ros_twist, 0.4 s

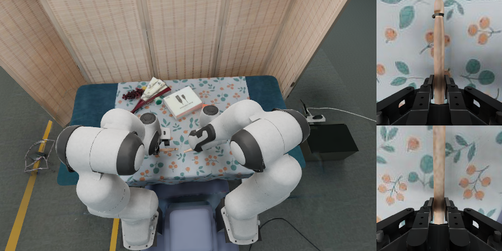R 349 -97 65, -5 3 -100, -97 -26 4, 16. L 334 167 63, 0 0 -100, -100 -3 0, 16. Camera -166 21 1175, 50 -3 -86, -5 -100 0

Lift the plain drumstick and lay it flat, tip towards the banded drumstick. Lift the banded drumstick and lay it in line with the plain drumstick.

right_twist: {linear: {x: 0.008, y: 0.003, z: -0.055}, angular: {x: 0.01, y: 0.01, z: -0.26}}
right_gripper: {position: 0.000}
left_twist: {linear: {x: -0.002, y: -0.001, z: -0.048}, angular: {x: -0.01, y: 0.01, z: 0.05}}
left_gripper: {position: 0.000}
